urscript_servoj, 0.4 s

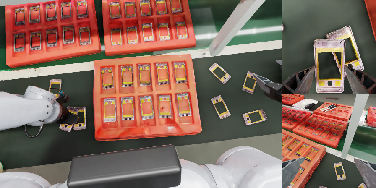R joints 15 57 -10 -128 53 32 51, 249 -396 323, 74 32 -59, 39 -92 -1, 82. L joints 156 35 -105 -124 -118 25 29, 229 261 45, 0 1 -100, -42 -91 -1, 48. Camera 88 -18 831, 26 -3 -97, -12 -99 0
servoj([0.2532, 0.9960, -0.1660, -2.2381, 0.9231, 0.5597, 0.8846]) # right
rq_move(2) # right
servoj([2.7267, 0.6029, -1.8243, -2.1558, -2.0567, 0.4361, 0.5129]) # left
rq_move(106) # left

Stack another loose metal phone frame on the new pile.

servoj([2.8350, 0.5906, -1.9290, -2.2399, -2.4058, 0.1553, 0.7267]) # left
rq_move(123) # left
